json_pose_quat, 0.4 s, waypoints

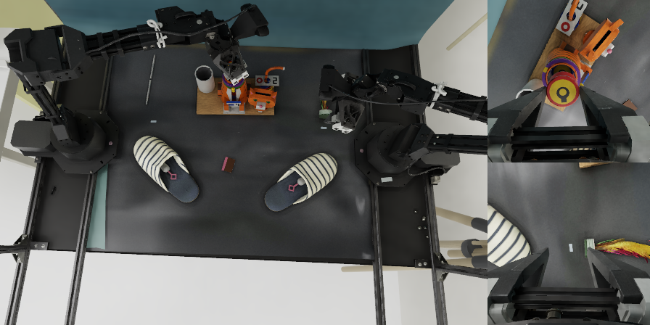R 83 -256 130, 3 36 -93, 99 -12 -1, 49. L 177 18 189, 14 -21 -97, -85 -53 -1, 41. Camera -269 -23 943, 23 0 -97, 4 -100 1
{"right": {"position": [0.083, -0.256, 0.130], "rotation": [0.125, -0.736, -0.652, -0.133], "gripper": 0.049}, "left": {"position": [0.177, 0.018, 0.189], "rotation": [0.058, 0.868, -0.480, 0.112], "gripper": 0.041}}

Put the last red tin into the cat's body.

{"right": {"position": [0.084, -0.256, 0.131], "rotation": [0.124, -0.737, -0.652, -0.132], "gripper": 0.050}, "left": {"position": [0.178, 0.017, 0.180], "rotation": [0.059, 0.870, -0.476, 0.111], "gripper": 0.029}}
